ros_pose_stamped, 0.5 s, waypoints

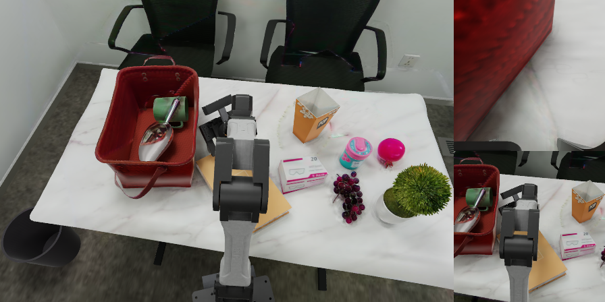R 443 -52 33, 56 36 -74, 43 -90 -11, 74. Camera -70 31 821, 52 -11 -84, -21 -98 0
pose: {position: {x: 0.4430, y: -0.0521, z: 0.0335}, orientation: {x: -0.915, y: -0.188, z: -0.334, w: 0.129}}
gripper: {position: 0.0738}

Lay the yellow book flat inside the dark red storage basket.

pose: {position: {x: 0.4201, y: -0.0519, z: 0.0309}, orientation: {x: -0.923, y: -0.192, z: -0.307, w: 0.131}}
gripper: {position: 0.0736}
